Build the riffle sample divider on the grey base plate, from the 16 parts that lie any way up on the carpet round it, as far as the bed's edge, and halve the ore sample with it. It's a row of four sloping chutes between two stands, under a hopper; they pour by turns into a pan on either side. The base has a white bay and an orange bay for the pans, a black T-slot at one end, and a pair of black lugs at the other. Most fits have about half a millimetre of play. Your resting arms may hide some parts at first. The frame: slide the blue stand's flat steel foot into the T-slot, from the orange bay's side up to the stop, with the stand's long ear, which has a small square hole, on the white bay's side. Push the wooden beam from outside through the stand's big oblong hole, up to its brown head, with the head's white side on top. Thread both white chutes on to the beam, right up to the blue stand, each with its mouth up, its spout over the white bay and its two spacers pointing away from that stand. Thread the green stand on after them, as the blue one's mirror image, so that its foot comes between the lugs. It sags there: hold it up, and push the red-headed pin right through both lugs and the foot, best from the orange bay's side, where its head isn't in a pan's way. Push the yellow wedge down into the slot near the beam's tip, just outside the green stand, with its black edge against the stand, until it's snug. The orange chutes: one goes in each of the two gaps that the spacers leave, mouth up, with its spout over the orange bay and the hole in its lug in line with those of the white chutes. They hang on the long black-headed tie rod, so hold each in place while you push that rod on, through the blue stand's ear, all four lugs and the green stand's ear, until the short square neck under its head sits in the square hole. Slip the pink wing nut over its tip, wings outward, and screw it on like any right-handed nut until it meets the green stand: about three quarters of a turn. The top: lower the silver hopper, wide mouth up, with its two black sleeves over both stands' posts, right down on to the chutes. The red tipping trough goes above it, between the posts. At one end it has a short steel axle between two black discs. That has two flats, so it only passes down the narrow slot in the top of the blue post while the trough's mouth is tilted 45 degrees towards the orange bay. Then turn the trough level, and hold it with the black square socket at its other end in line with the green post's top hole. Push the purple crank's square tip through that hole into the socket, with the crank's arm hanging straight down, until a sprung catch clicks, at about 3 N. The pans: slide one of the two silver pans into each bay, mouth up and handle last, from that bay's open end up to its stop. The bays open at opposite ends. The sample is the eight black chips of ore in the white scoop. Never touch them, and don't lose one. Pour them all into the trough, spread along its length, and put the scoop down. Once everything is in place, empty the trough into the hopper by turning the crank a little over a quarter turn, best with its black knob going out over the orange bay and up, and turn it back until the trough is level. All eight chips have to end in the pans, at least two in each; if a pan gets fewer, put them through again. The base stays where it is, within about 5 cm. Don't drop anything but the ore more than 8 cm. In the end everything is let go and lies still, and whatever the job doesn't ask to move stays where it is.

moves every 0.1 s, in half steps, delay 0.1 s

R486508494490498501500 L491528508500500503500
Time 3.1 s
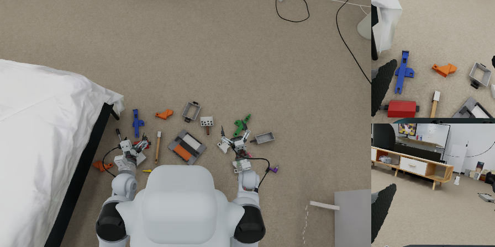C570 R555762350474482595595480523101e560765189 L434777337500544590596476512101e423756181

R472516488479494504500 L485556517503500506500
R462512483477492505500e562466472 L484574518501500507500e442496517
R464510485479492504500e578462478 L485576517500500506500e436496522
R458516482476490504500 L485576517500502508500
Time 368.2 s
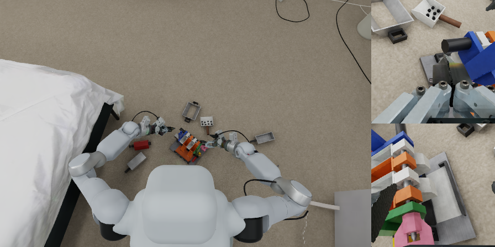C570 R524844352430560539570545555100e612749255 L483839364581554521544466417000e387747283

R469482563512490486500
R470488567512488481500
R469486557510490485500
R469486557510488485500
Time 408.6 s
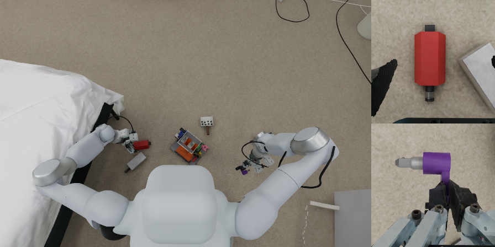C570 R579841299474591469417462459008e613687295 L425847342542591506516500401101e366724271

R445492494497510511493
R434488497495516513493
R424484495495518515493
R448490497497510511493e493502510
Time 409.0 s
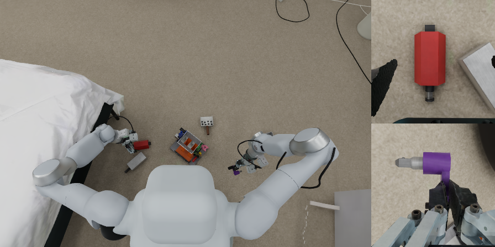C570 R567839299463588470417454469008e613688295 L425847342542591506516500401101e366724271

R446488499494510511493e490502512
R438482501493514513493
R426478501494518517493
R446484499495512513493
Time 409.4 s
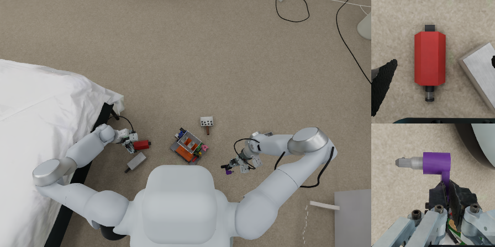C570 R555835299452583471419446479008e613689296 L425847342542591506516500401101e366724271

R449482502494512511493
R436476508494516514493
R428472505494516517493e496504507
R449480502494510511493e493500510
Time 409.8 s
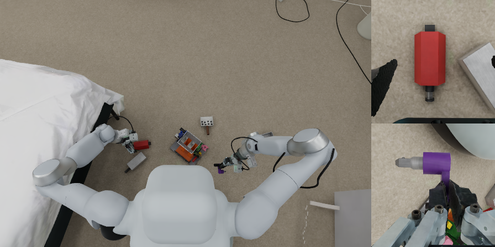C570 R543831300442577473422438490008e613690295 L425847342542591506516500401101e366724271

R453478503494510511493
R442470508494516514493
R432464510493518515493
R453476506494510511493
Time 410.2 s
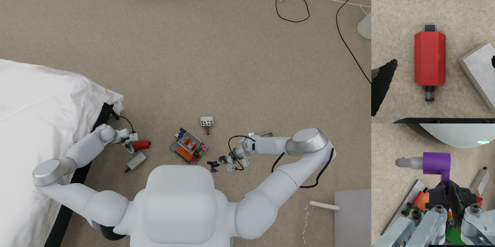C570 R533825302433570476428431501008e613690296 L425847342542591506516500401101e366724271

R440464513491514517493
R413446522488524522493
R402434527488526525493
R403432526487526527493
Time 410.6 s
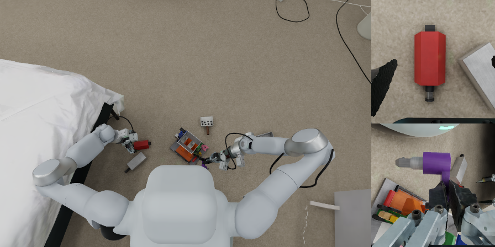C570 R518815306421559482439423517008e613692296 L425847342542591506516500401101e366724271

R405432527487526527493
R405430527487526527493
R407432527485526525493
R412434529485526525493
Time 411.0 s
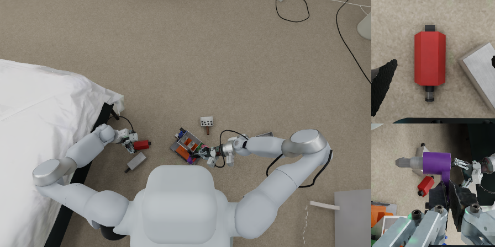C570 R499801313409542495459416536008e613695296 L425847342542591506516500401101e366724271

R423440532484526524493
R431444532484526524493
R441450537482528522493
R447452537481528521493e500534497
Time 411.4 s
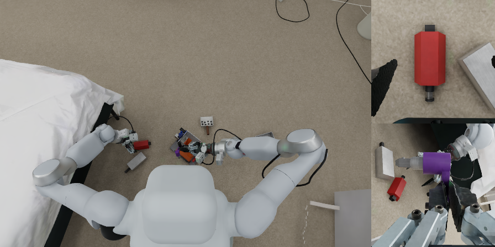C570 R485790321404527510482417552008e611699297 L425847342542591506516500401101e366724271

R452456540481528521493e500536494
R458456543481528521493
R464460543481528521493
R466460543481528521493
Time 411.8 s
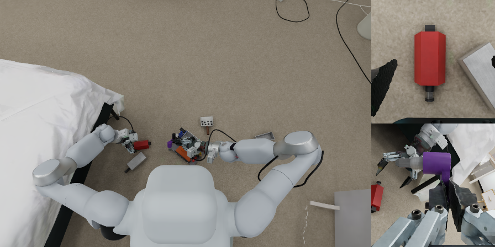C570 R477781331405516528507424565008e611704298 L425847342542591506516500401101e366724271

R480478522488514511493
R489492503
hold
hold
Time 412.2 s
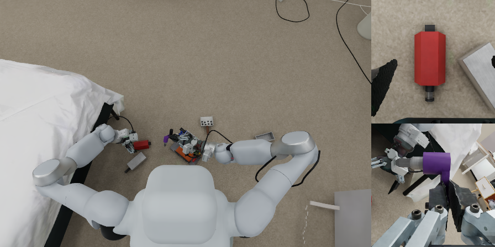C570 R475778334406513533514428568008e609707299 L425847342542591506516500401101e366724271

hold
R490488521491514508493
R482478539483526514493
R475478535480528516493
R475480532478528515493
R481492526477526514493
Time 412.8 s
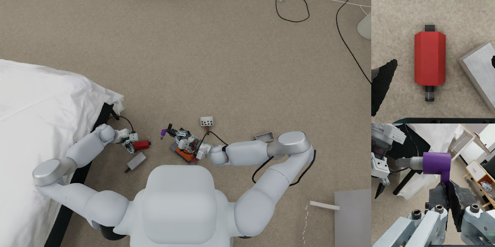C570 R472775343414510551536441572008e607712300 L425847342542591506516500401101e366724271

R484496524477526514493e487544498
R488508522474528511493e486548497
R490510518474528511493
R493516513476528509493
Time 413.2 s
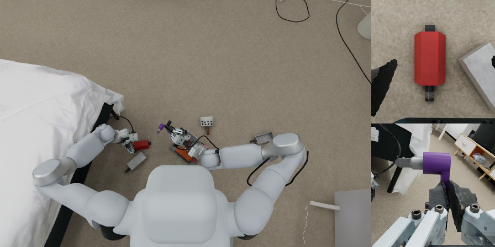C570 R470777349426514566555457572008e603720300 L425847342542591506516500401101e366724271

R496526510474528508493
R496534504473526506493
R500536503473526504493
R502540496473526504493
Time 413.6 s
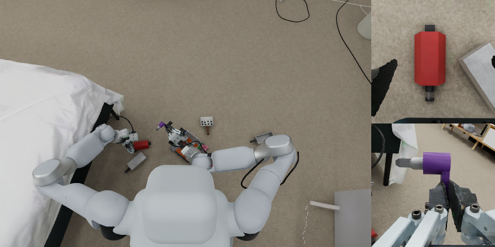C570 R471784351440526576571473565008e598729300 L425847342542591506516500401101e366724271

R500540492473524504493e476552487
R500546483470524501493e476552484
R503544480469524502493
R499542467469522499493
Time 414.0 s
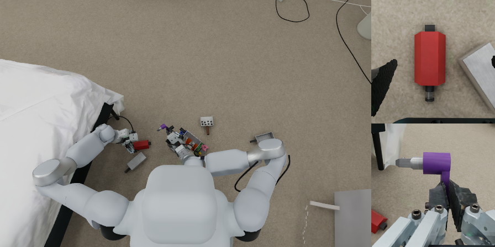C570 R472794348454543578582487555008e592738299 L425847342542591506516500401101e366724271

R502544462469522496493
R497544450469518496493
R499544443469518496493e470554474
R497526462482512498493e481544474
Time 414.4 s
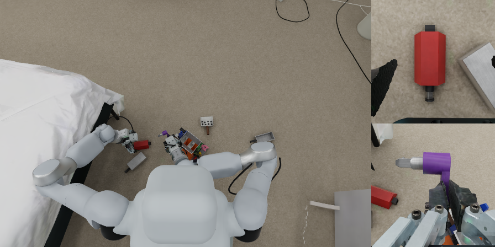C570 R473804339468561572590494544008e586746297 L425847342542591506516500401101e366724271

R495526457482508498493
R503534448475510494493
R499530446478508494493
R497528448479510495493e474540472
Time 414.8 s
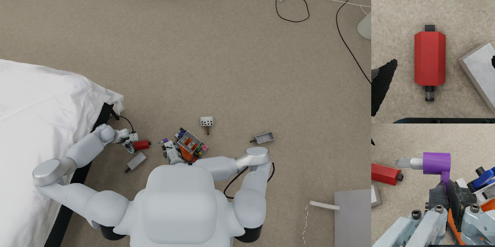C570 R473810330475573564592498539008e581753293 L425847342542591506516500401101e366724271

R499536441475512494493e471544467
R499534443476510495493
R500536450479508495493
R501544446478510494493
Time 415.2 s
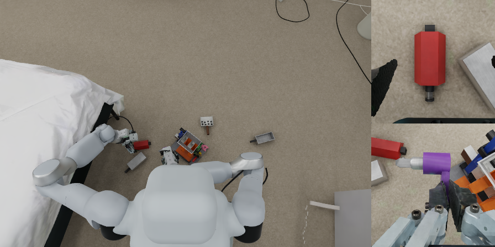C570 R473817318482584552595500532008e575756293 L425847342542591506516500401101e366724271

R501544449478510494493e448418610
R503540477488504490493
R502558470486506491493
R500566462483508494493
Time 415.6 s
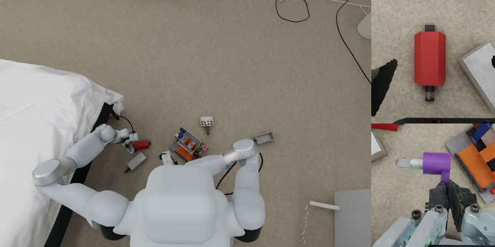C570 R473826309489591540597500526008e568750302 L425847342542591506516500401101e366724271

R501548472487506495493
R498550486492504497493e483504502
R493564490492502497493e480506499
R499574496493502496493
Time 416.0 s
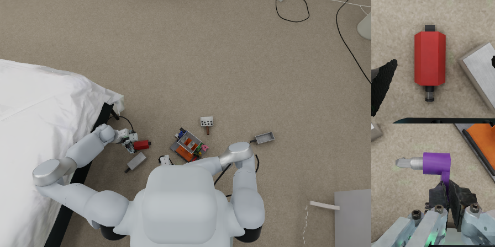C570 R472838304492594533597501523008e564753300 L425847342542591506516500401101e366724271

R500554494494504497493
R500556497
R493566504
R497574506
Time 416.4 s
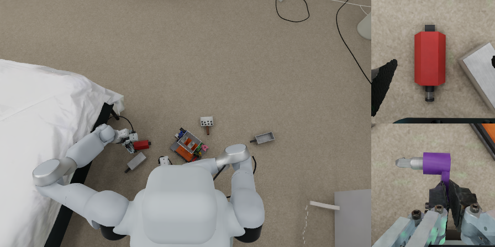C570 R470850304492595531598501521008e561756298 L425847342542591506516500401101e366724271

R498554504
R500546503
R497542503
R500540503
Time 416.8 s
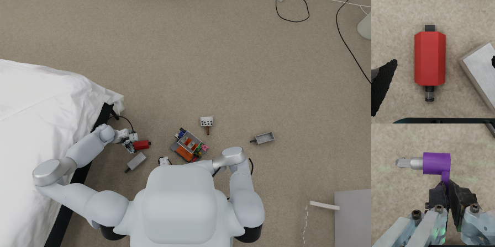C570 R469859305493595531598500521008e559759295 L425847342542591506516500401101e366724271

R500532503e494522476
R499526501e498522474
R500524497
R501518501
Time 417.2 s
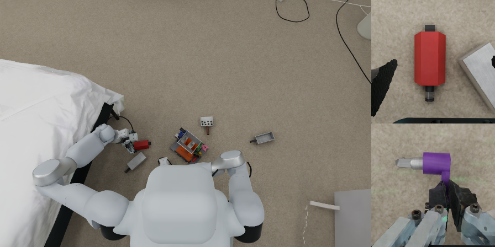C570 R469865306493595531598500521008e558762292 L425847342542591506516500401101e366724271

R499516501
R497516500
R499518499e498516480
R501514499e501516477
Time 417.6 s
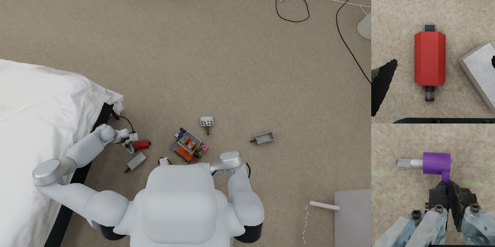C570 R468867306493595531598500522008e557763291 L425847342542591506516500401101e366724271

R502508496
R503504500
hold
hold
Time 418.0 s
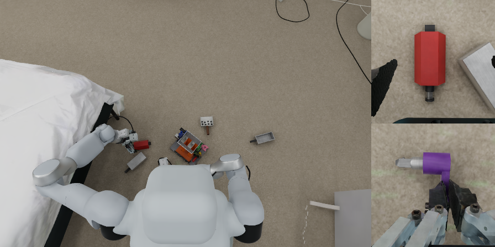C570 R468868306493595531598500521008e557765289 L425847342542591506516500401101e366724271

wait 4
R501508501
R501514501
R500516500501500499493
R499516499
R497514497e501514480
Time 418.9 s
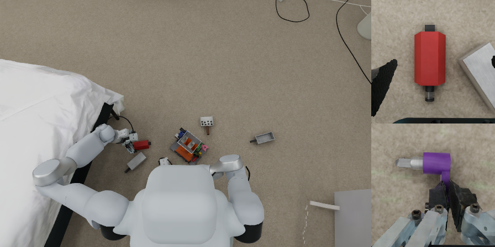C570 R468871306494595531598500521008e556766287 L425847342542591506516500401101e366724271

R501514499e503514477
R500514494
R501508499
hold
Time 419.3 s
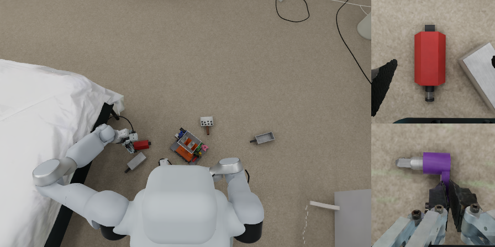C570 R468873306494595531598499521008e556767285 L425847342542591506516500401101e366724271

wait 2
R500502500501500501516
R500502500501500501516
R501500499500500500513
R500498500500498500505
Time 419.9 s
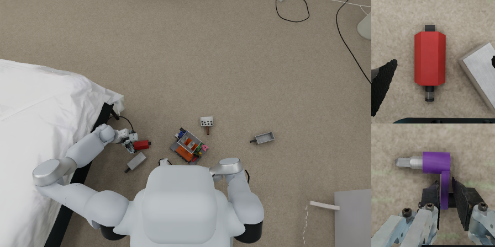C570 R468874306493595532598500521022e556767285 L425847342542591506516500401101e366724271

hold
hold
hold
hold
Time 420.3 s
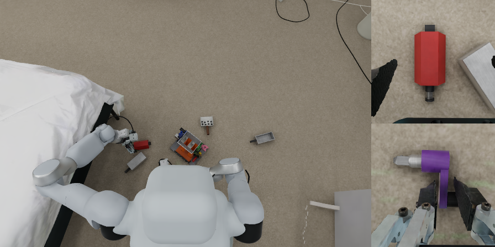C570 R468874306493595531598500522023e556767285 L425847342542591506516500401101e366724272

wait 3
L484516504500500506460
L469534505498500510460
L457544505500500511460
L453544503498498513462
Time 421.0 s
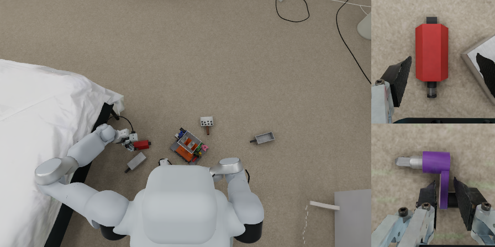C570 R468874306493595531598500522023e556767285 L421852343537593506515500401061e368726273

L455546502497498511474
L456546503497500511486
L456546500498500513500
L463540499498500510500
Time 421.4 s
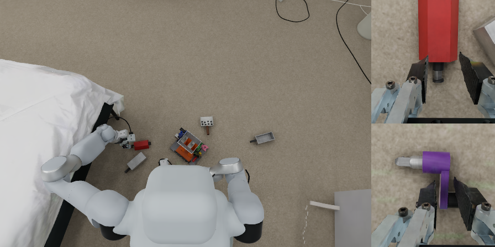C570 R468874306493595531598500522023e556767285 L412861344530595505516500401036e370729276

L472534499498498507500
L483530502
L493528501
L499524499
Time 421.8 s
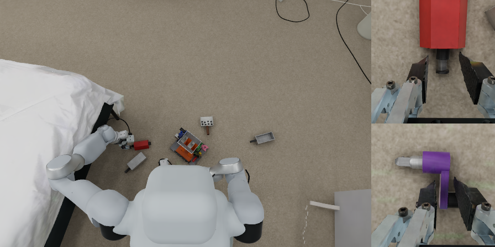C570 R468874306493595531598500522023e556767285 L410867344527596505516500401036e373732278

L497520497
L496516498
L499514499
L499516499
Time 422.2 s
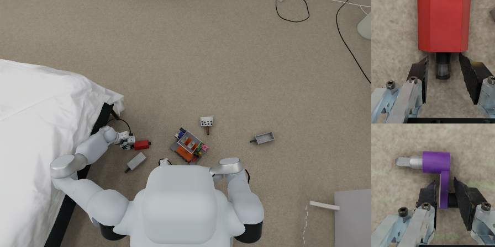C570 R468874306493595531598500522023e556767285 L410870344527596505516500401036e375734279

L500516497
L497510497
L496504498
L496502501
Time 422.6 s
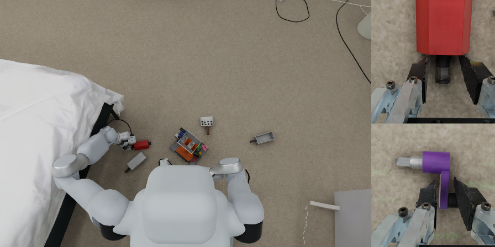C570 R468874306493595532598500522023e556767285 L411872344527596505516500401036e376735279

L497502500
hold
hold
L499502499500500503472
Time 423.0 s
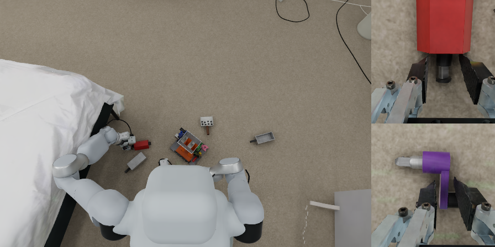C570 R468874306493595532598500522023e556767285 L410872344527596505516500401036e376735279

L500502500500500503472
L503500500500502500481
L501498501500500500491
L499498501500500500491
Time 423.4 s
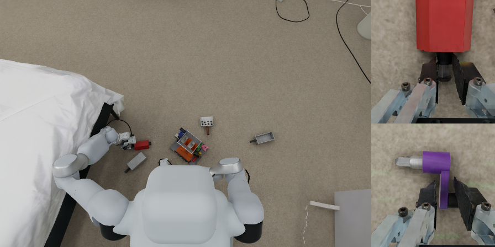C570 R468874306493595532598500522023e556767285 L410872344526596505516500401018e376735279

L499500501500500500491
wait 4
L500482500
L500466500
L501446501
